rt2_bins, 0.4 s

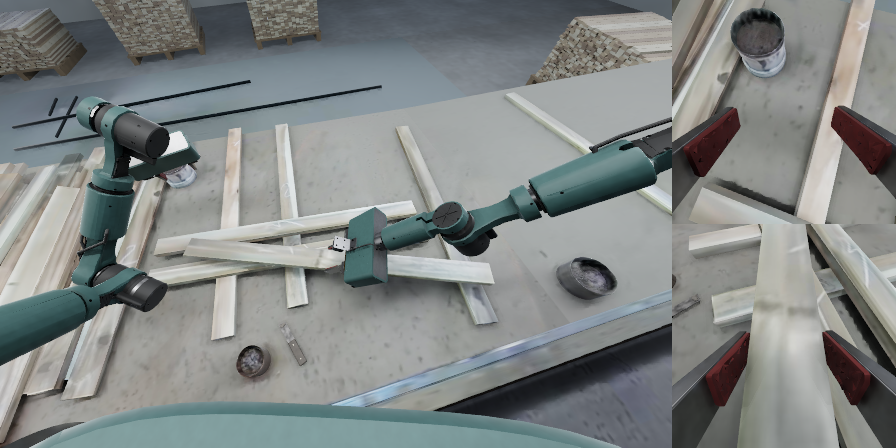R 480 33 71, 5 69 -72, 100 -7 0, 49. L 697 462 141, 45 28 -85, 53 -85 0, 70. Base. Head 3 58. Camera 260 3 570, 54 4 -84, 4 -100 -3

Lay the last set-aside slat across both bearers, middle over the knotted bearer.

0 92 180 124 128 127 172 241 128 128 128 128 128 128 49 128 128 128 128 128
